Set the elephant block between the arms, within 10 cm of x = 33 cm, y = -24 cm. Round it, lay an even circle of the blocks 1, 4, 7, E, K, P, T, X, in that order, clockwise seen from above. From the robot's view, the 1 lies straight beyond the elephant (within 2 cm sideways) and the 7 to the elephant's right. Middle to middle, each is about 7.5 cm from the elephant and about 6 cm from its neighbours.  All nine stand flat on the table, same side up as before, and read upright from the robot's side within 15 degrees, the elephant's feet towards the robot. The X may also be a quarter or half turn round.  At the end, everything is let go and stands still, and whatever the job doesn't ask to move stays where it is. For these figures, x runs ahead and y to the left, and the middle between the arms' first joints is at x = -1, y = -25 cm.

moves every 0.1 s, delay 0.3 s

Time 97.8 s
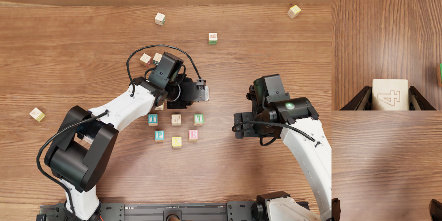C571 R562696304500599515600500502084 L524706335562575523501528404031

L501499496
L501499496
L502498496
L502496498
L502495498
L502495498
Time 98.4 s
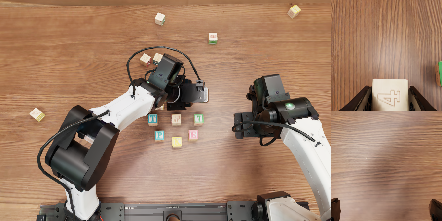C571 R562696304500599515600500502084 L523707335561576522502527404031

L502495498
L503494499
L502495500
L502495500
L501495501
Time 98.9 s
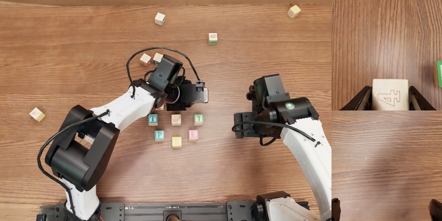C571 R562696304500599515600500502084 L523708334562576522502526404031

L501495501
L501496501
L500497501
L500498501
hold
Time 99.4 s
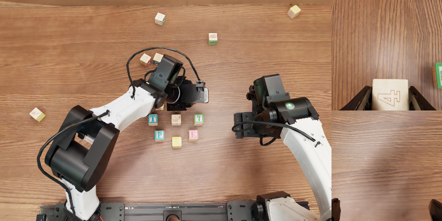C571 R562696305500599515600500502084 L524707334562575522502527404031

L500513496
L500527493
L498537490
L496542490496500503490
L495540493495500504490
